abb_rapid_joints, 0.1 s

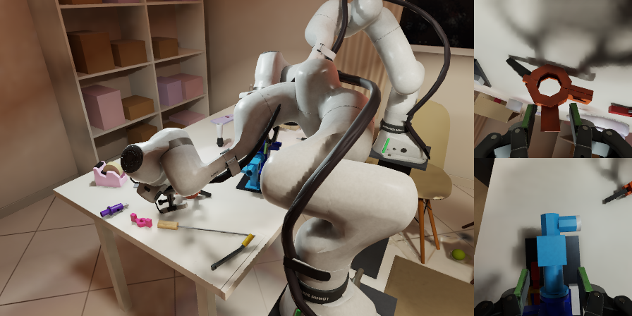R joints 4 38 53 -112 -19 150 -39, 375 92 148, -9 39 -92, 97 22 0, 57. L joints -79 78 79 -135 -126 76 -76, 534 309 67, 22 -71 -67, 77 55 -32, 42. Camera -104 936 642, 49 -73 -48, -83 -55 -1
T_ROB_R: MoveAbsJ [3.5,37.9,52.9,-111.9,-19.2,149.5,-39.4], vmax, fine, tool0;
T_ROB_R: g_MoveTo 56.8;
T_ROB_L: MoveAbsJ [-79.3,77.8,79.1,-135.1,-126.1,75.9,-75.6], vmax, fine, tool0;
T_ROB_L: g_MoveTo 41.7;

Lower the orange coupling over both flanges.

T_ROB_R: g_MoveTo 56.4;
T_ROB_L: MoveAbsJ [-79.5,77.4,79.7,-135.2,-125.6,75.4,-76.2], vmax, fine, tool0;
T_ROB_L: g_MoveTo 42.0;
